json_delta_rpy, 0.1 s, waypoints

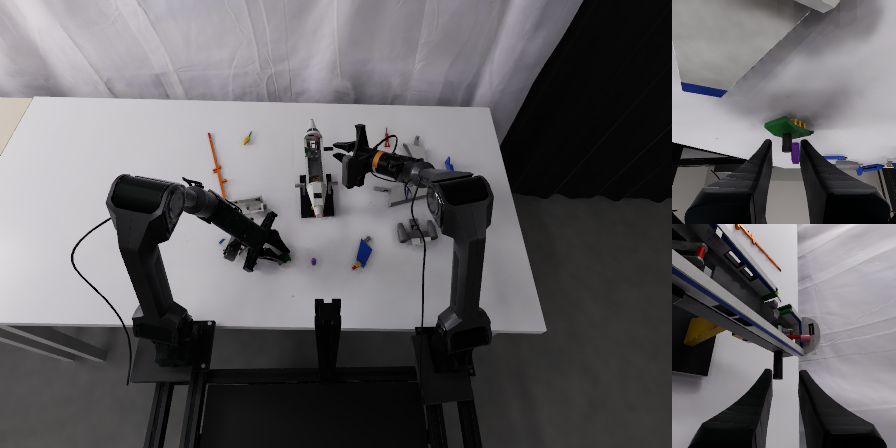R 489 -42 121, 55 76 -35, 49 4 87, 22. L 219 97 30, -20 -68 -71, 96 -27 -1, 23. Camera -191 -29 918, 49 -1 -87, 2 -100 2

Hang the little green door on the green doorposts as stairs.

{"right": {"position": {"x": 0.0, "y": -0.1, "z": -0.3}, "rotation": {"roll": -0.3, "pitch": 0.2, "yaw": -0.4}, "grip": 0.23}, "left": {"position": {"x": 0.3, "y": -0.2, "z": 0.8}, "rotation": {"roll": -0.1, "pitch": -0.7, "yaw": 0.1}, "grip": 0.00}}
